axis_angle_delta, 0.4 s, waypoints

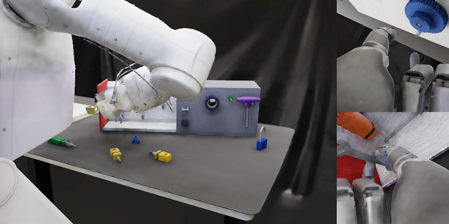R 429 -25 82, 88 37 -28, 41 -91 8, 10, tips -39 -91 192, -37 -105 191, -23 -77 97, -3 -80 91, 15 -86 82. L 541 435 65, 31 -55 -78, 87 48 0, 42, tips -46 74 199, -44 123 199, -20 77 100, 0 78 93, 19 82 85. Camera -416 -695 397, 84 46 -29, 48 -87 0

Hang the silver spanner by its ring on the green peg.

right position: -0.7 -0.4 0.1; rotation: 0.05 -0.54 -0.84 0.2; gripper: 0.0; middle: 0.0 0.0 0.0; little: 0.0 0.0 0.0
left position: 0.0 0.0 0.0; rotation: 0.93 0.07 -0.36 0.2; gripper: 4.4; thumb: 0.0 0.0 0.0; index: 0.0 0.0 0.0
